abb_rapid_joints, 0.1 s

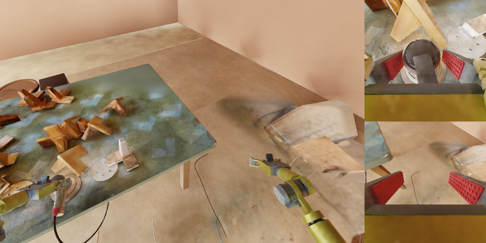R joints -102 92 -106 100 -20 -45 -158, 553 -412 106, 72 0 -69, 0 -100 0, 83. L joints -58 -37 112 -101 22 25 -79, 445 609 81, 65 4 -76, 6 -100 0, 69. Torso joints 402. Base. Camera 60 0 915, 69 0 -73, 0 -100 0
T_ROB_R: MoveAbsJ [-102.0,91.5,-105.6,99.9,-20.4,-44.9,-158.3], vmax, fine, tool0;
T_ROB_R: g_MoveTo 83.0;
T_ROB_L: MoveAbsJ [-58.4,-37.4,112.4,-100.8,22.3,25.3,-78.6], vmax, fine, tool0;
T_ROB_L: g_MoveTo 69.0;
Set_torso [401.9];
Set_base [0.0,0.0,0.0];

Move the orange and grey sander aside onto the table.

T_ROB_L: MoveAbsJ [-58.5,-37.3,112.3,-100.4,22.1,25.2,-78.6], vmax, fine, tool0;
T_ROB_L: g_MoveTo 73.0;
Set_base [0.0,0.0,-0.1];
